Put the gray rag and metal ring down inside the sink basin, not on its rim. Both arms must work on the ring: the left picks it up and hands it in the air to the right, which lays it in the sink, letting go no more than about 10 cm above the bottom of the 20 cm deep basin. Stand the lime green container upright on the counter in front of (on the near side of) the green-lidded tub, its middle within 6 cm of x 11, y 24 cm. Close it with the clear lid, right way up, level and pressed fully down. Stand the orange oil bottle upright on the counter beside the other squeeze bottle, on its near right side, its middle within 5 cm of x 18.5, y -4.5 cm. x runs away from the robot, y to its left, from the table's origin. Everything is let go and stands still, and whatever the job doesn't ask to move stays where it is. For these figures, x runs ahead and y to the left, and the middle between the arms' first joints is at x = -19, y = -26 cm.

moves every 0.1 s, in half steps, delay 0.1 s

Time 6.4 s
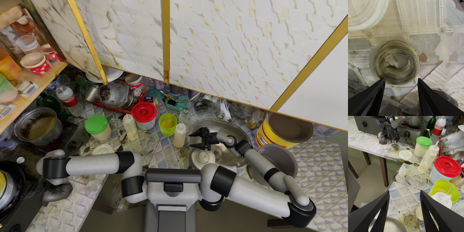C558 R525705344409541508502487599048e599650263 L367775328501600499531499405050e406655296

L497500494
L496500493
L496500493
L494500494
L496500496
L496500496
L497500497
L497500497
L497500497
L497500497
L497500497
L497500497
hold
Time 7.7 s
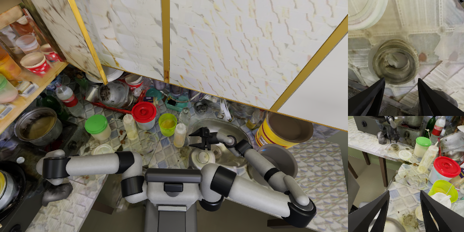C558 R525705344409541508503486599048e599650263 L367775328501600499532499405050e406655296

hold
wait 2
L511514489
L521526482
L524528479
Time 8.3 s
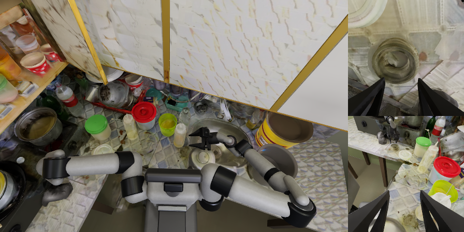C558 R525705344409541508503486599048e599650263 L367776327500600500532500405050e406655296

L517526492
L506522497
L504522499
L503514500
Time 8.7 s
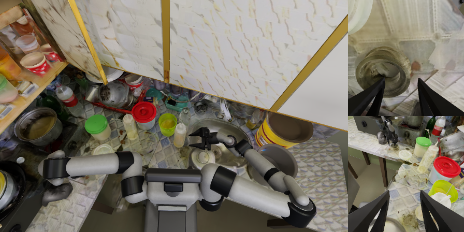C558 R525705344409541508503486599048e599650263 L371781325501600499532499405050e405657296

L499512501
L494510503
L496514501
L500514503
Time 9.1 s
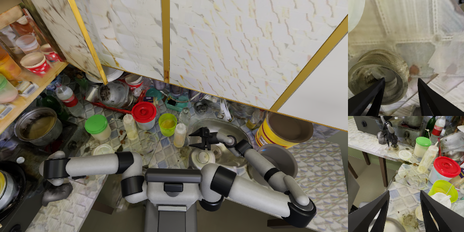C558 R525705344409541508503486599048e599650263 L371784324502600499532498405050e404659296

L497512506
L497508508
L496502507501500501494
L497498506501500501494
